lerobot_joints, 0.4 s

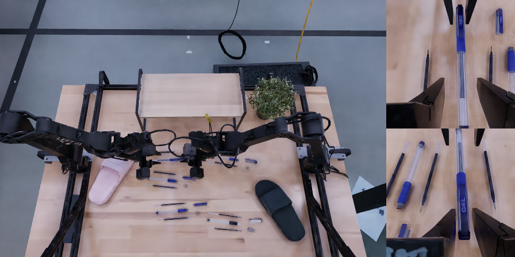R joints -3 117 65 8 -3 -4, 18 52 46, -2 72 -70, 100 3 1, 14. L joints 4 75 23 5 0 0, 15 146 58, 3 -68 -74, -100 -5 0, 28. Camera -300 20 1051, 41 -1 -91, 0 -100 1
{"right_j1.pos": -2.9, "right_j2.pos": 117.3, "right_j3.pos": 64.9, "right_j4.pos": 7.7, "right_j5.pos": -3.5, "right_j6.pos": -3.8, "right_grip.pos": 17, "left_j1.pos": 4.0, "left_j2.pos": 75.4, "left_j3.pos": 22.7, "left_j4.pos": 4.8, "left_j5.pos": -0.1, "left_j6.pos": 0.0, "left_grip.pos": 35}

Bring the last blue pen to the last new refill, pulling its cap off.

{"right_j1.pos": -3.0, "right_j2.pos": 117.3, "right_j3.pos": 64.9, "right_j4.pos": 7.7, "right_j5.pos": -3.5, "right_j6.pos": -3.8, "right_grip.pos": 0, "left_j1.pos": 3.9, "left_j2.pos": 78.9, "left_j3.pos": 22.1, "left_j4.pos": 8.8, "left_j5.pos": -0.3, "left_j6.pos": -0.1, "left_grip.pos": 36}
